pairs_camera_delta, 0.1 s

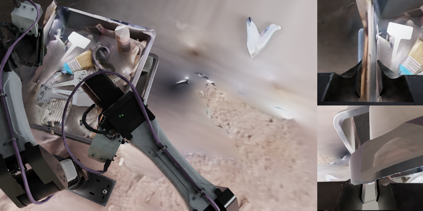R -91 6 873, -20 10 98, -90 -41 -14, 15. L -324 -155 933, 18 -47 86, 96 29 -4, 27. Camera 1076, 0 -25 -97

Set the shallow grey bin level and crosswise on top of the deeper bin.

R: position x=-6 y=-1 z=+1 rotation rx=+0.1 ry=+0.7 rz=-0.3 grip=-15 | L: position x=-3 y=-16 z=-2 rotation rx=+5.7 ry=+0.2 rz=+3.7 grip=-27
